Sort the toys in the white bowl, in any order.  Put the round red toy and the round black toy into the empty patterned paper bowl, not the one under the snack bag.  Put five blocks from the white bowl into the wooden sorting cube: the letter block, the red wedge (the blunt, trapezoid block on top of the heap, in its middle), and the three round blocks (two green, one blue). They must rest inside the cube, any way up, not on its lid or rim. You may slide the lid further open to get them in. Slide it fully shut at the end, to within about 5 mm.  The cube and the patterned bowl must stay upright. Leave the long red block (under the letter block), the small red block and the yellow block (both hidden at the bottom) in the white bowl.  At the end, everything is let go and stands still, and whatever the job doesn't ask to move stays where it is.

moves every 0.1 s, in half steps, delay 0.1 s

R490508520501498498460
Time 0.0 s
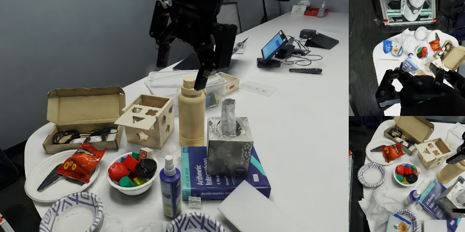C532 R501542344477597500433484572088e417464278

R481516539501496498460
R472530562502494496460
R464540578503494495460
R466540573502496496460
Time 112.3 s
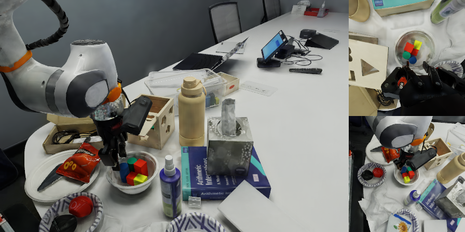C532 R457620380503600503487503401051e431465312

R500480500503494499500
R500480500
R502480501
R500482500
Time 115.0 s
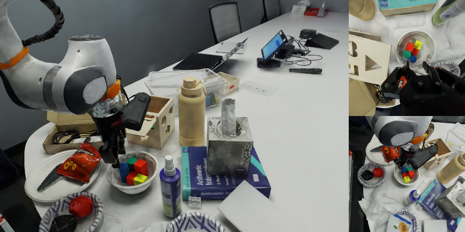C532 R457618380503600504489504401051e430464309

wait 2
R501510507500488500494
R501522516503476499494
R501522516503478499495
R501530516503482499500
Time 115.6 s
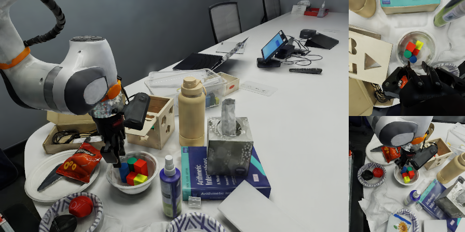C532 R457619381502600504497504400045e430465311

R500532513503486499500
R501532512503488499500
R501530512503488499500
R499524511504492497500
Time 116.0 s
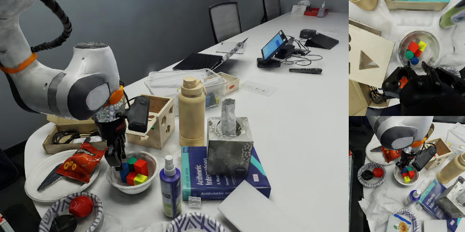C532 R457623381502600503503503400045e432466316

R500520509505494498500
R498520508505496498500
R497520505
R496518504
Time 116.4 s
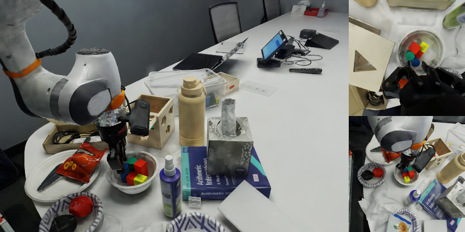C532 R457626381502600504505504400045e433468319

R496512504
R497508505
R496502507
R498500508
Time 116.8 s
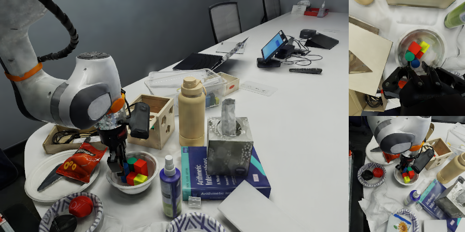C532 R457628381502600504505504400045e433468321

R498500508
R496500507
R498500504
hold
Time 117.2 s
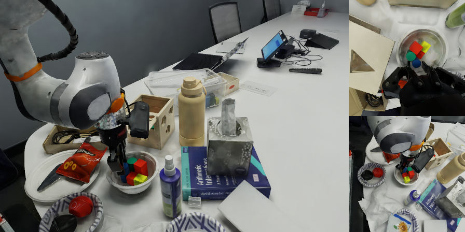C532 R457627382502600505506505400045e433468321

R501502498500500500460
R502500496500500500460
R503500495500500500460
R502500496500500500468
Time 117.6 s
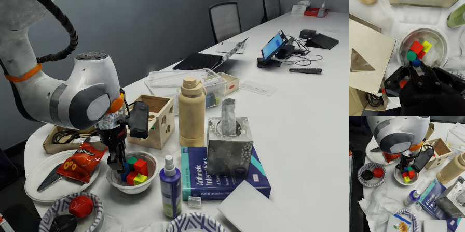C532 R457628383502600506506505400030e434469321

R502500496500500500470
R500500496500500500470
R499500497500500500470
hold
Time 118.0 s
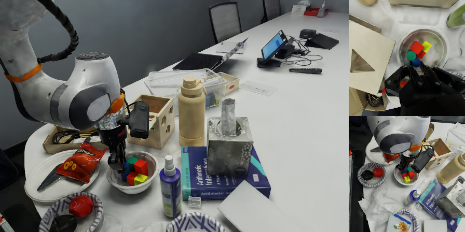C532 R457628382502600506506506400030e434468321

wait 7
R496482496
R492464494
R484432492
R477402493
R474368498500504500490
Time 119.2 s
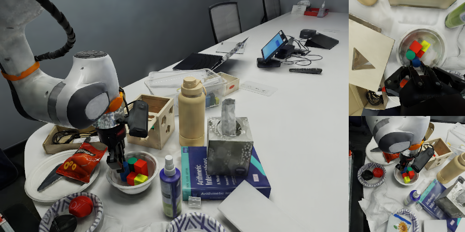C532 R456624382502600506506505400030e431467315

R471346504498508499490
R477352511498524499490
R483368516496538498490
R496394527495548497490
